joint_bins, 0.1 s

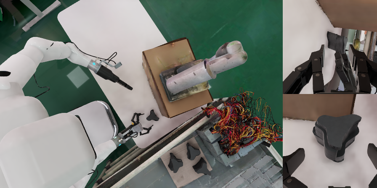R joints 8 -82 -30 65 57 -24 -135, 406 -127 50, 87 13 -48, 15 -99 -1, 95. L joints -38 49 67 -36 -4 61 -30, 373 115 112, 55 -75 -37, 22 -30 93, 39. Camera 390 -27 1220, 3 7 -100, 92 -40 0

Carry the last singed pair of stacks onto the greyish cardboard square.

141 127 118 112 131 122 135 251 128 128 128 128 128 128 128 103
